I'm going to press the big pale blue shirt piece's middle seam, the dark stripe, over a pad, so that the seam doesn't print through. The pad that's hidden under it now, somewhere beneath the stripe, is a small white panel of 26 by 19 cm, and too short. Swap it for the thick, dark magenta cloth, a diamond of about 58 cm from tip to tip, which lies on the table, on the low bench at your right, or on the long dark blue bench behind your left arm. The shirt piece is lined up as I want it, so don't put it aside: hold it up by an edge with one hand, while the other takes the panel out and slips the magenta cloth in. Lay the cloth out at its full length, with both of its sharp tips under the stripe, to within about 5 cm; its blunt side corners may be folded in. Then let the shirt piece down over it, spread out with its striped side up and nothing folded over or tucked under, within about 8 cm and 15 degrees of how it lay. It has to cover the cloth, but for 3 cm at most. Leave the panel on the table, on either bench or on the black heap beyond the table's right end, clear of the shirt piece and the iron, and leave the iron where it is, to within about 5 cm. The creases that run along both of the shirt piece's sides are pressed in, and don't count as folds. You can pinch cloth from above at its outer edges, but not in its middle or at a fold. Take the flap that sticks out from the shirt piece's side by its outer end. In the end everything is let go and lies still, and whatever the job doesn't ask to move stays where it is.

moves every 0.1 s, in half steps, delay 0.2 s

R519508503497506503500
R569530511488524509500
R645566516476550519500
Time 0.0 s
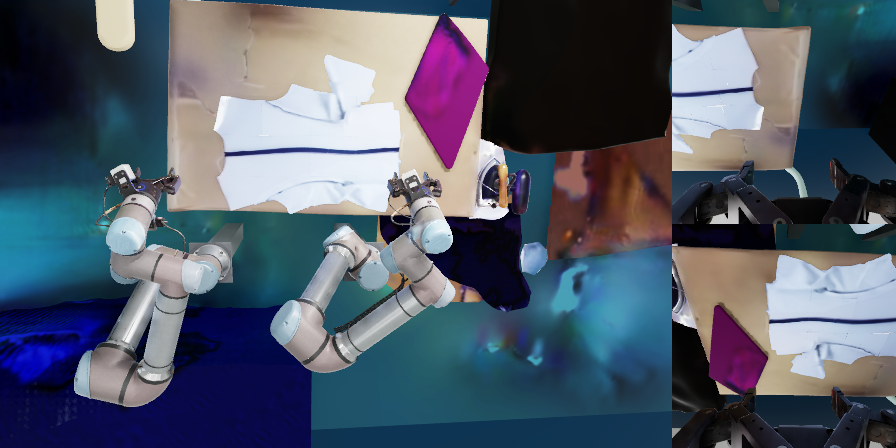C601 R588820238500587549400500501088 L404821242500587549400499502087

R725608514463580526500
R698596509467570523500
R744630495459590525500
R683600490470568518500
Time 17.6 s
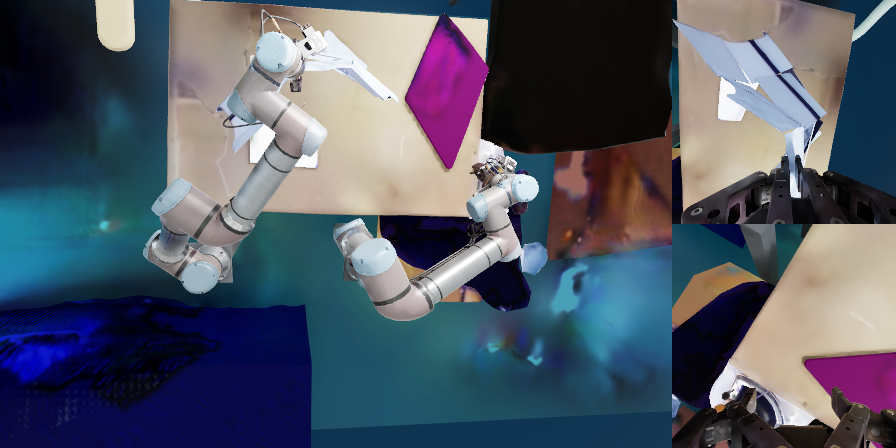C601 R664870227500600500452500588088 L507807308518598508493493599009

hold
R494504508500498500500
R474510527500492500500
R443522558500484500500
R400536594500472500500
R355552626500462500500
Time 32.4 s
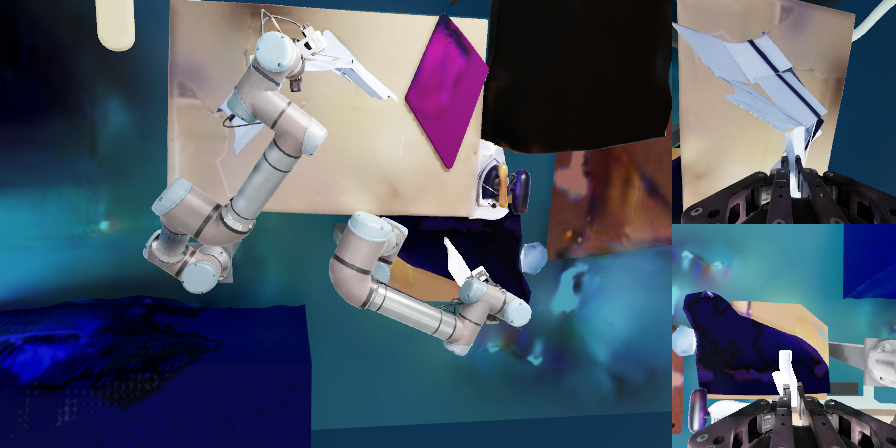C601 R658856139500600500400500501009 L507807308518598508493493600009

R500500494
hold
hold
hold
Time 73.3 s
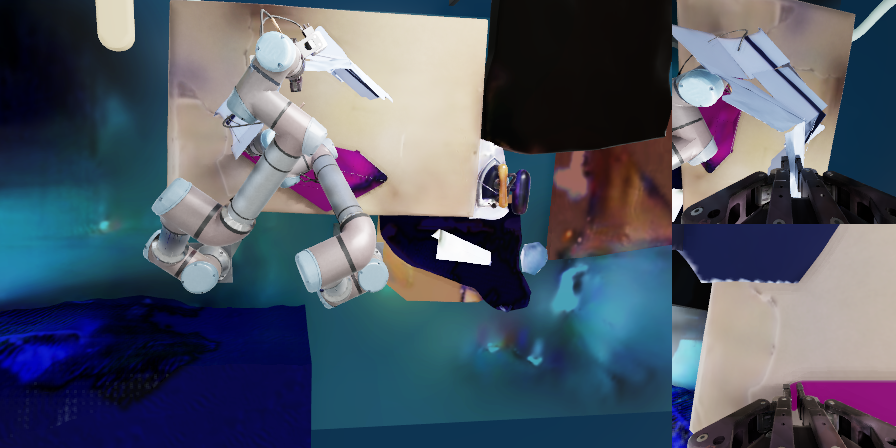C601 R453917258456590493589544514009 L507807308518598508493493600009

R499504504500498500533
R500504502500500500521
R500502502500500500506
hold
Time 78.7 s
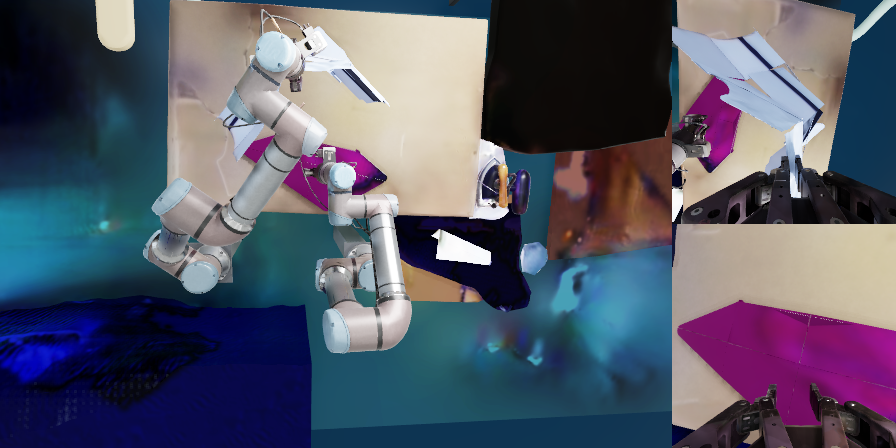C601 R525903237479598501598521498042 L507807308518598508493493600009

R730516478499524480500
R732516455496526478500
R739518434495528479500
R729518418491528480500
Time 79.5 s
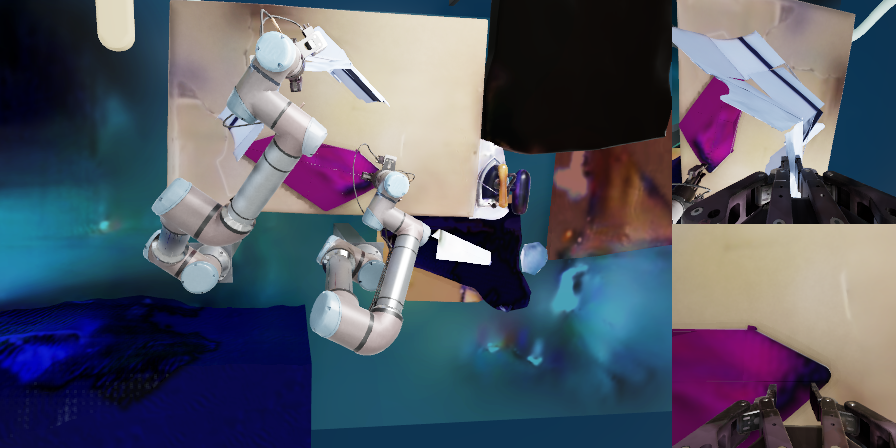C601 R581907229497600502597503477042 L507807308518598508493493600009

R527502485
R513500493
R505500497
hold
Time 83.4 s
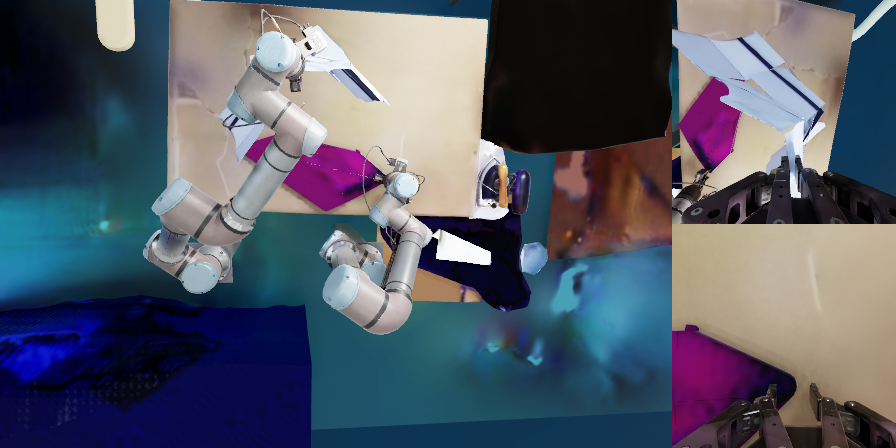C601 R593921227501600500597500474042 L507807308518598508493493600009

R500500502500500500472
R498500500500500502480
R498500500500500502481
R498500500500500502481
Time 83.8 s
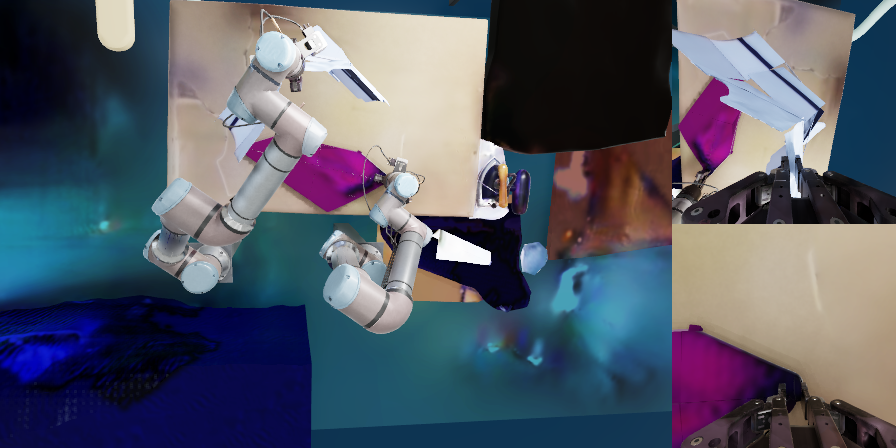C601 R593921227500600500596500474019 L507807308518598508493493600009

hold
hold
hold
hold
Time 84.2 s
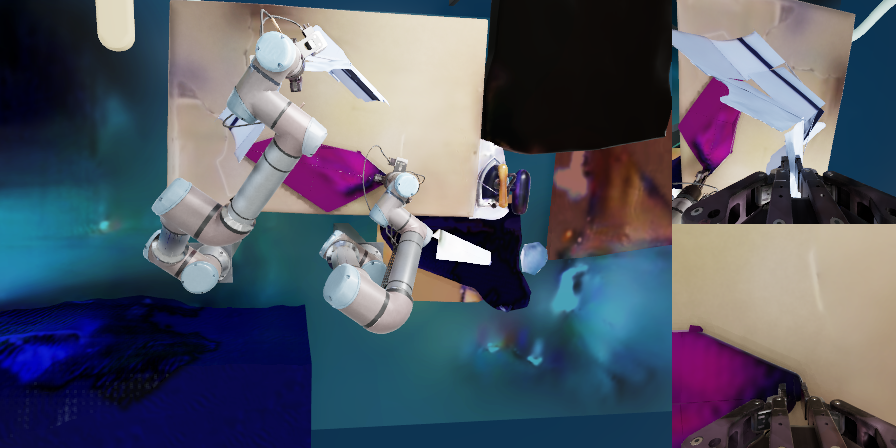C601 R593921227500600500597500474019 L507807308518598508493493600009

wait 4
R503500512500496498490
R504498524
R505498536500492498490
R504500538500492500490
R503500543500490500490
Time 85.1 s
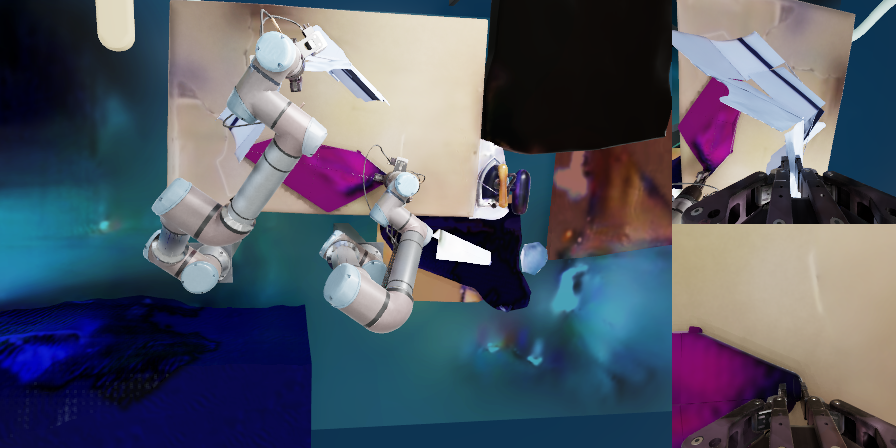C601 R593921228500600500597500475018 L507807308518598508493493600009

R503500545500490500490
R502500547500488500490
R502500549500488500490
R503500551500488500490
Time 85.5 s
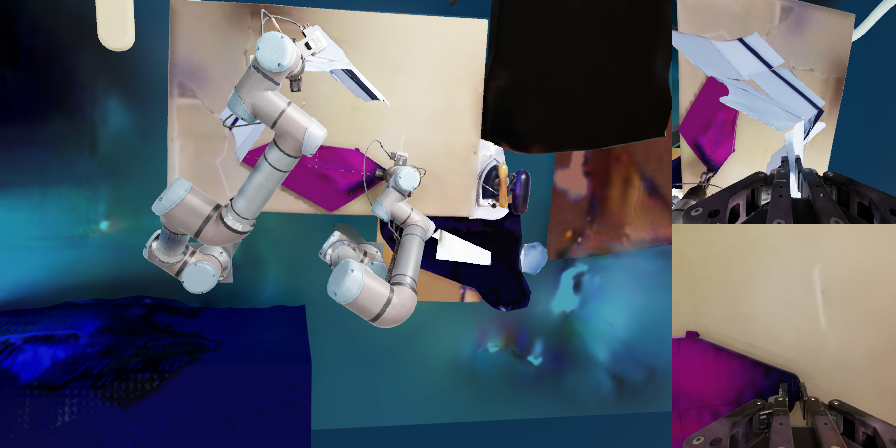C601 R594920233500600500598500478016 L507807308518598508493493600009

R505500550500488500490
R504500547500490500490
R503500545500490500490
R503500543500490500490
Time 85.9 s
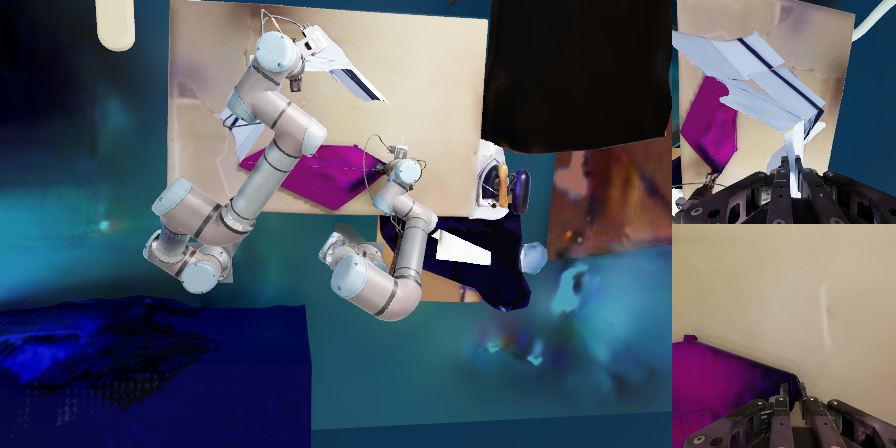C601 R594920239500600500599500483015 L507807308518598508493493600009

R502500541500490502490
R502500539500490502490
R501500537500492502490
R501500535498492500490
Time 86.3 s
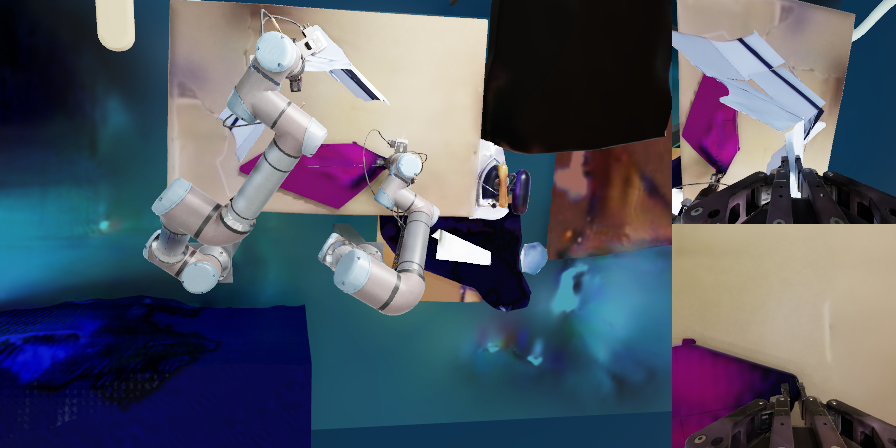C601 R595920243501600500599499486013 L507807308518598508493493600009

R500502531498494500490
R499502527498494500489
R500502525500494500490
R500502523500494500490
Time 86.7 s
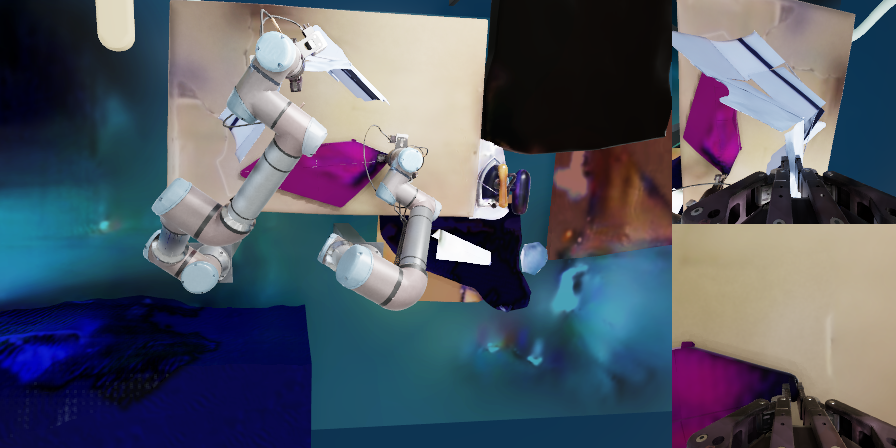C601 R595920248500600500599500490011 L507807308518598508493493600009

R499502519
R499502519
R500502516
R500502515500496500490
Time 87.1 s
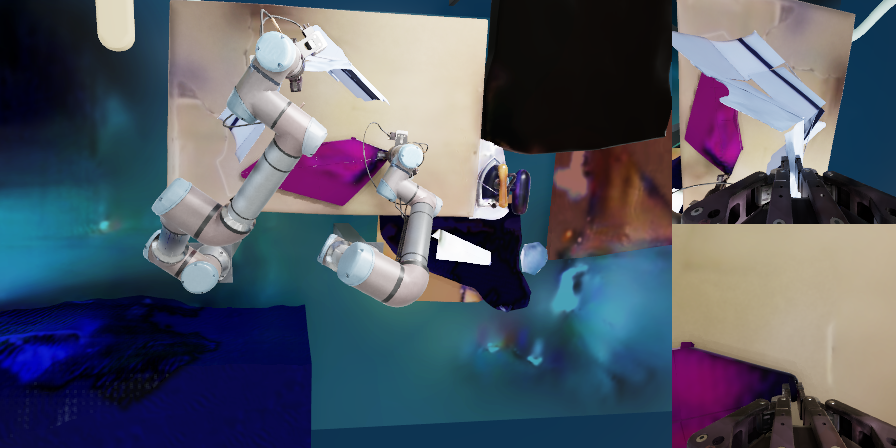C601 R596920251500600500600500492011 L507807308518598508493493600009

R499502513
R499502513
R499502511
R499502511499496502490
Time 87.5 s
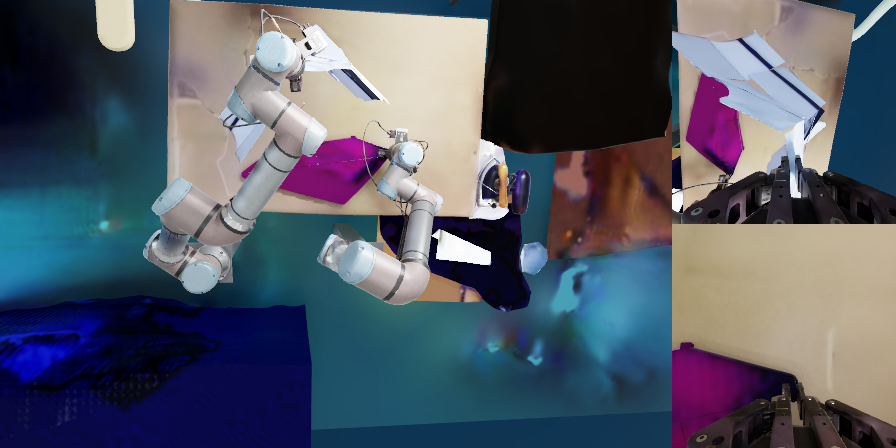C601 R596920252501600500600499493010 L507807308518598508493493600009

R498502509
R498502509
R498502509
R498502509
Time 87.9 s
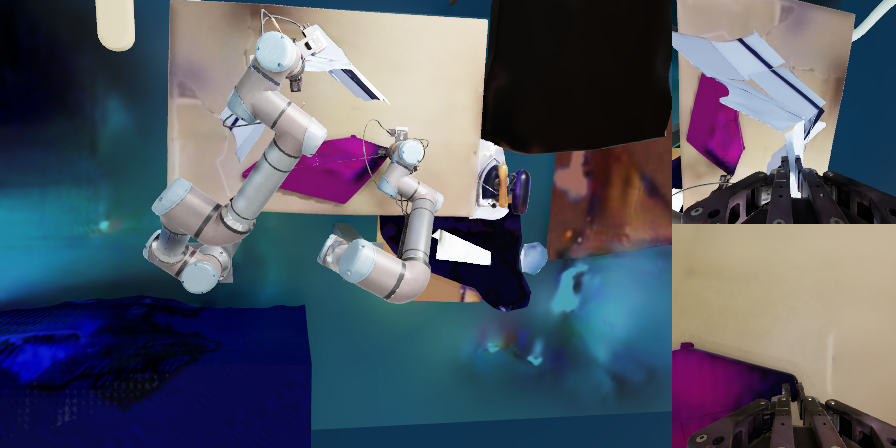C601 R596920254500600500600500494010 L507807308518598508493493600009

R498502509
R498502509500498500490
R498502509
R498502509
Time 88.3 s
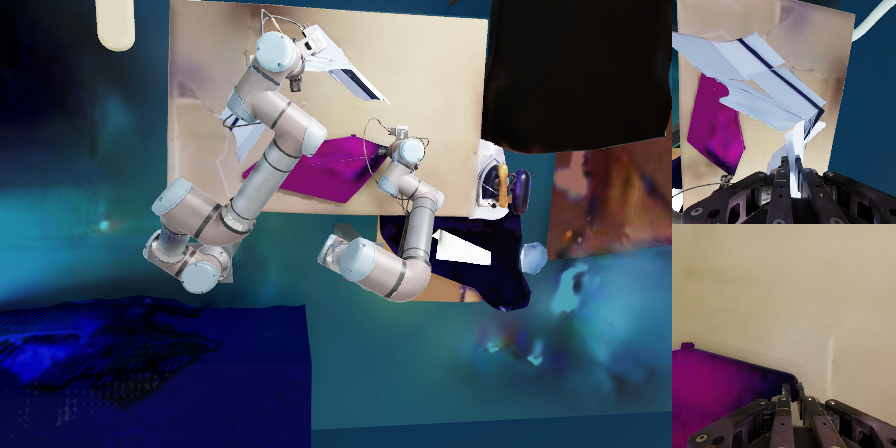C601 R596920255500600500600500495010 L507807308518598508493493600009

R498502509
R498502507
R499502504
R499502504
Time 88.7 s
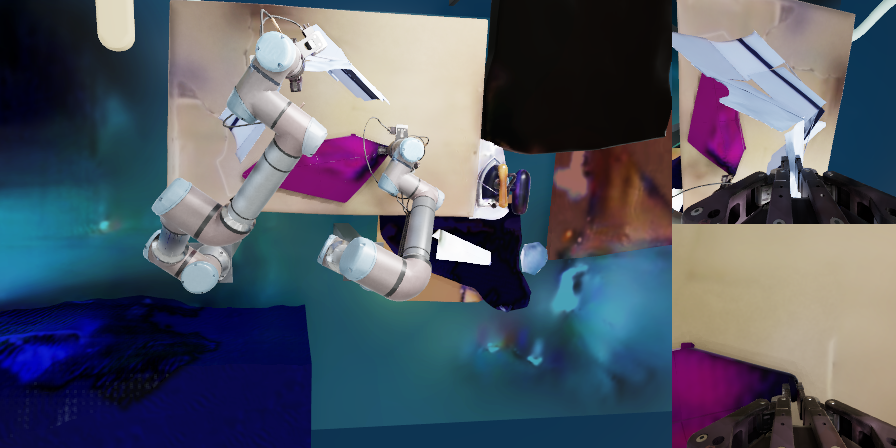C601 R596920255500600500600500495010 L507807308518598508493493600009

hold
hold
hold
hold
hold
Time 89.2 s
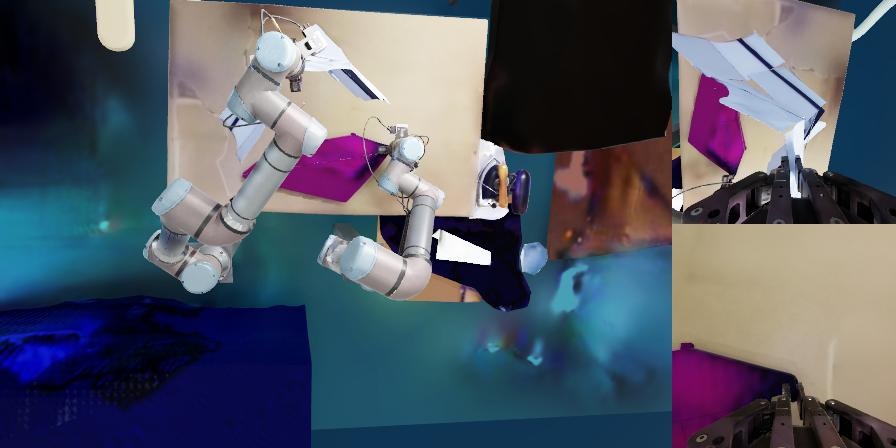C601 R596920256500600500600500496010 L507807308518598508493493600009

hold
R499500511500494500490
R498498523500492500490
R496498534500488500490
R496498540500486500490
R495500545500484500490
R495500547500484500490
R495500547500484500490
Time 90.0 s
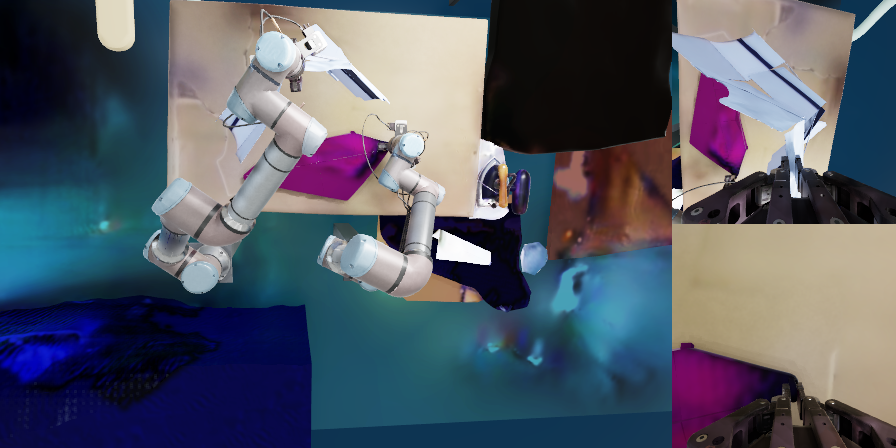C601 R596920260500600500600500500010 L507807308518598508493493600009

R496500549500484500490
R496500549498484500490
R496500549498484500490
R496500540498488500490
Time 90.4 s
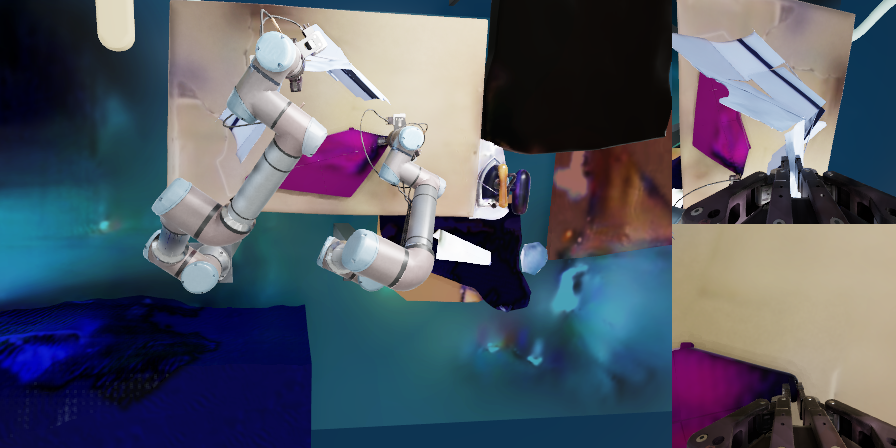C601 R596919265500600500600500506010 L507807308518598508493493600009

R500498539500488500490
R506498540500490500490
R510498541500490500490
R513500544500488500490
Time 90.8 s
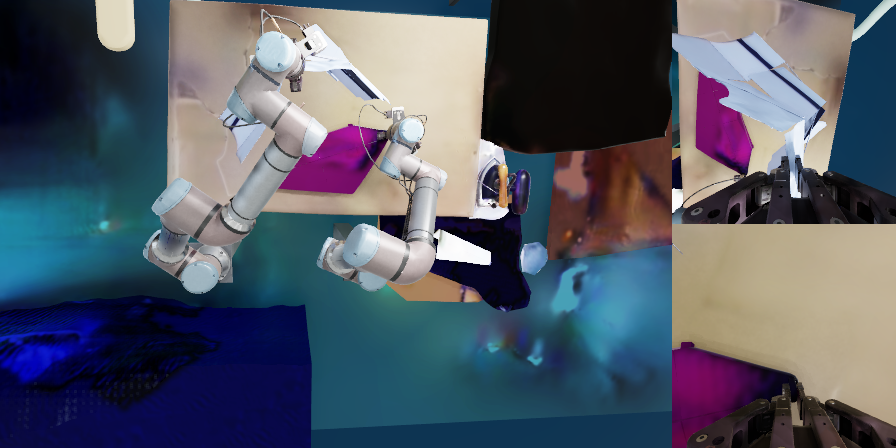C601 R595919271500600500599500512010 L507807308518598508493493600009

R514500546500488500490
R514500546500488500490
R511500534500490500490
R518500528500494500490
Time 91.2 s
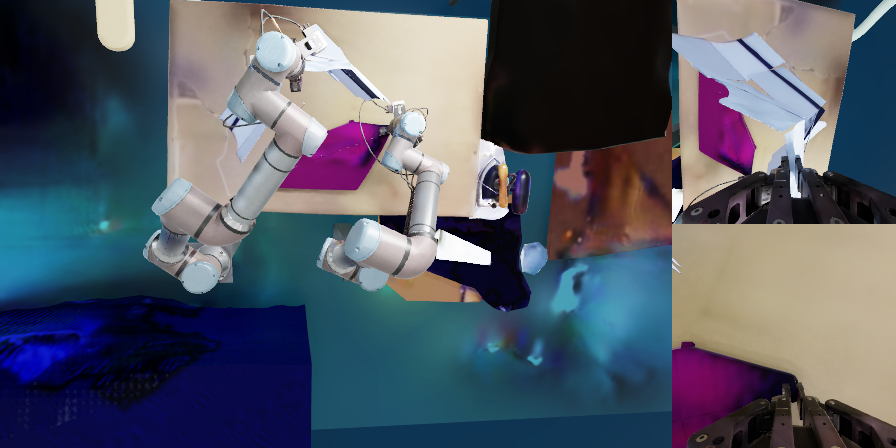C601 R597919276500600500599500517010 L507807308518598508493493600009

R525500525
R533500523
R540500521
R544500520
